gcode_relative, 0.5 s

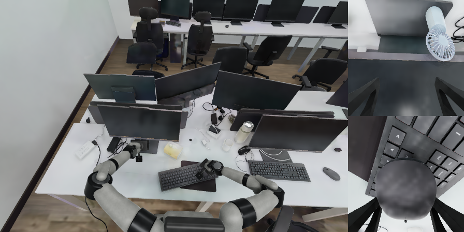R 395 -185 59, 13 -15 -98, 73 69 0, 63. L 508 304 193, 68 3 -73, -6 100 -1, 76. Camera -50 76 1176, 64 1 -77, 5 -100 3

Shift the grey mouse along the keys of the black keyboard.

T1 G91 G1 X1.6 Y1.7 Z-17.3 A0.3 B0.2 C-0.3 S58.7
T2 G91 G1 X0.0 Y0.0 Z0.0 A0.0 B0.0 C0.0 S76.5
